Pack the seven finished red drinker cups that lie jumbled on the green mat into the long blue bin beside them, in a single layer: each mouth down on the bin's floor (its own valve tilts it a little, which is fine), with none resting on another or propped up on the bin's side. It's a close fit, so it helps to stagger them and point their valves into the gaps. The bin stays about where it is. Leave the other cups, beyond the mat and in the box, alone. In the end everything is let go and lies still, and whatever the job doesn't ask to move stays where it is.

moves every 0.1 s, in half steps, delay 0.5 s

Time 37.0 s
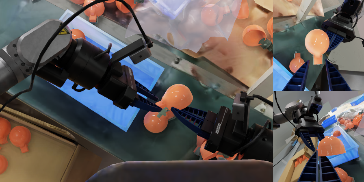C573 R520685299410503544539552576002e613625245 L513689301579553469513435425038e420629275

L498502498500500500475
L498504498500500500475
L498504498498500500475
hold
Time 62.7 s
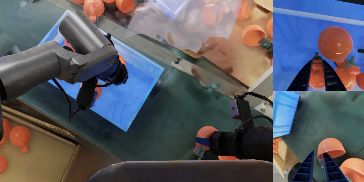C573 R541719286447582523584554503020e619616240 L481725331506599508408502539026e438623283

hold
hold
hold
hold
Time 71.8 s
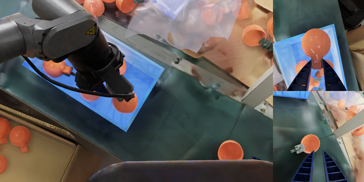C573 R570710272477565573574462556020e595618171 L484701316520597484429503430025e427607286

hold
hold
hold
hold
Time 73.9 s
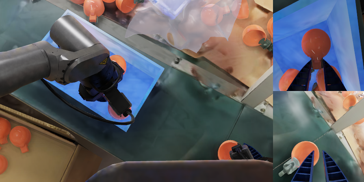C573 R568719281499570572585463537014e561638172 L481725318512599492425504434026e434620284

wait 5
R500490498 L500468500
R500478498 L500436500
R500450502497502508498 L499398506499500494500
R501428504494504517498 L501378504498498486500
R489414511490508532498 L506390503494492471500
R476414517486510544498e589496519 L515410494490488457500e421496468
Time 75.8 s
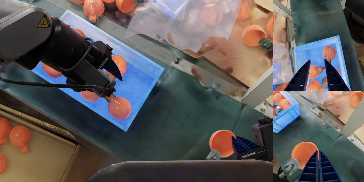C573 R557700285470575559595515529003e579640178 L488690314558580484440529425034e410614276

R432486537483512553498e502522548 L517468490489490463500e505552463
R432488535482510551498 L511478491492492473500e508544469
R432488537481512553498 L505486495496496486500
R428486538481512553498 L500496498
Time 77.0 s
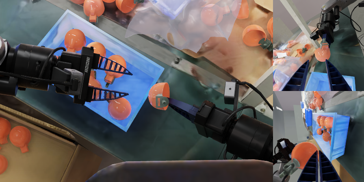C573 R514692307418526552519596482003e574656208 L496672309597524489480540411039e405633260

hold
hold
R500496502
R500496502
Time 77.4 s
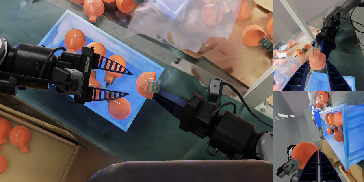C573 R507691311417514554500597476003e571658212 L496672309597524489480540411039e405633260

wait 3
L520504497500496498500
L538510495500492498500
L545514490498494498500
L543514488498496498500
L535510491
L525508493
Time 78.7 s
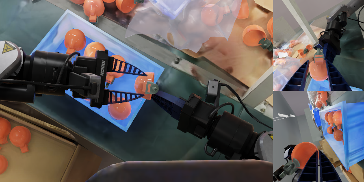C573 R507691310417514554500597475003e572658212 L505673309597522494485540410039e407636259

L500502500500500500475
L500502500500500500475
L500502500500500500475
hold
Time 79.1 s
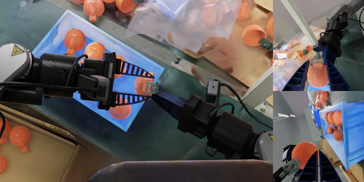C573 R507691311417514554500597475003e572658212 L509674308597522494485540409032e408637259

hold
hold
hold
R500500498500500500518
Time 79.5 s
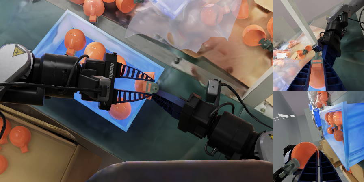C573 R507691311417514554500597475003e572658212 L509674308597522494486540409026e408637259

R500500498500500500518
R500500500500500500513
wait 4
R515500492
R530498482
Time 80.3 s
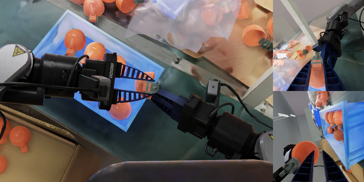C573 R507691310417513554500597475020e572658212 L509675308597522494486540409026e408637259

R539494461 L496506503511510505490
R539490444e541476446 L493512505521522509490
R531492442e539474444 L490516513530534514490
R519498443 L488522518537540517490
R508496469 L486522520541542519490
R503498490 L486522518541542519490
L488522518539542519490
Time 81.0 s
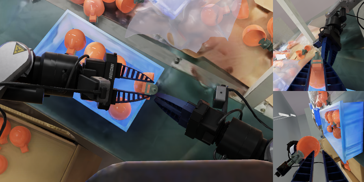C573 R512689305417513554499597476020e574656208 L508676308596525490480544413026e410636262

Re514494500 L488524518539542519490
Re516494502 L488524518539544519490
L486524518539544519490
L488522518539542519490
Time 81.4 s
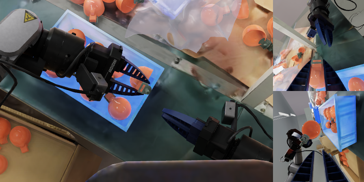C573 R515688297417514553500597475020e579653200 L505681310587542472451561437026e420631273

L486522518539542519490
L486522518541544519490
L486524518541542519490
L486524516539544519490
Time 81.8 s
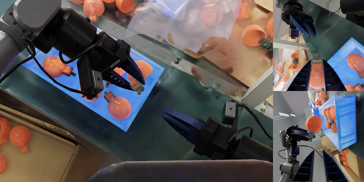C573 R515688297417514554500597475020e581652200 L502688314566565462426565481026e433623282

L482524516539544519490e495468511
L484524518541544519490e489466509
Re512496502 L478524517541544521490
Re512496502 L482522514537540517490
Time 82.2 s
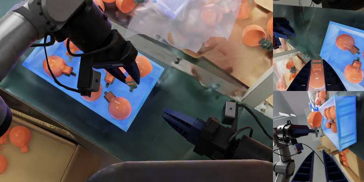C573 R515688297417514554500597475020e581652200 L499693318544583467418553524026e438617285

L487518512532536514490
L489514509524526513490
L491510507517520510490
L495504505509510505490
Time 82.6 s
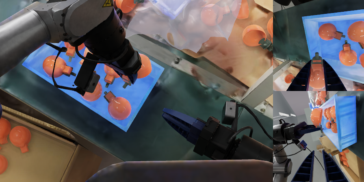C573 R515688297417513554500597475020e581652200 L496698321526595480425532557026e438613287

hold
hold
hold
hold
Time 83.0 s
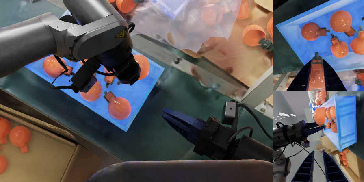C573 R515688297417514554500597475020e582652200 L493702324513599496438511578026e436611287

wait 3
L500520500502502500490
L500542502
L502572498
L502586498
L501580494
L499566494
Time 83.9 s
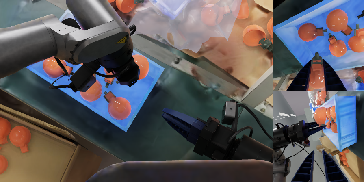C573 R515688297417514554500597475020e582652200 L493703325512599499440508580026e437612287

L501542496
L501528496
L504516499
L502514498
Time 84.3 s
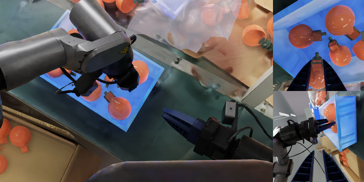C573 R515688297417514554500597475020e582652200 L493718325512599499441507580026e441618285

L502508498500500498514
L502504498500500498508
L502502498500500498506
hold
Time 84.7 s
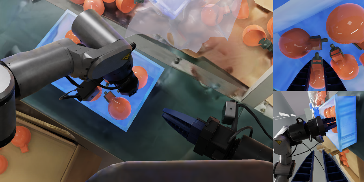C573 R515688297417514554500597475020e582652200 L493724325512599499441508580026e444623284

hold
hold
hold
hold
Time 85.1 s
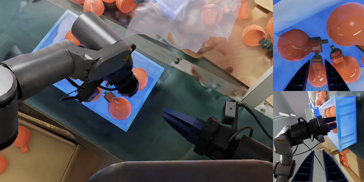C573 R515688297417514554500597475020e582652200 L493725325512599499441508580034e444624283

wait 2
L500472500
L500446500
L501412504
L500394502
L490386501
L481390494
L473404491e449454499
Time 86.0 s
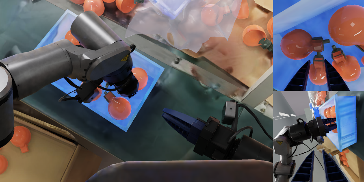C573 R515688297417514554500597475020e582652200 L493720324513599499441509580033e441620284

L472414489e453460494
L476436489
L483450492
L492474497
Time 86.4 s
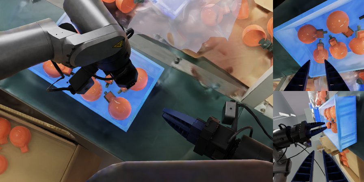C573 R515688297417514554500597475020e582652200 L491701323513599499441509580033e433610287

L498490500
hold
hold
hold
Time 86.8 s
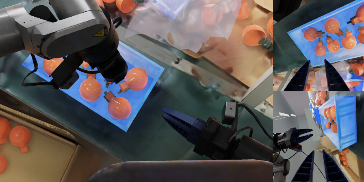C573 R515688297417514554500597475020e582652200 L486685320513599499441509580033e424602286

hold
hold
hold
hold
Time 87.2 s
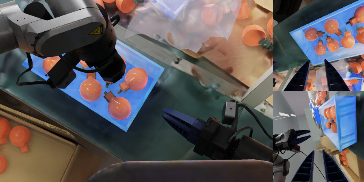C573 R515688297417514554500597475020e582652200 L486684320513599499441508580033e423601285

hold
hold
hold
hold
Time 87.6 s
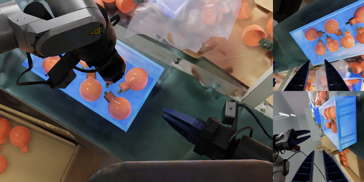C573 R515688297417514554500597475020e582652200 L486684321513599499441508580033e423601285

hold
hold
hold
hold
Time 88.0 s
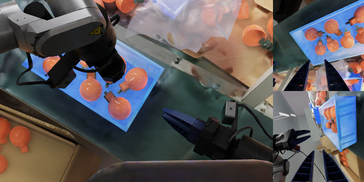C573 R515688297417514554500597475020e582652200 L486684321513599499441508580033e423601285

done
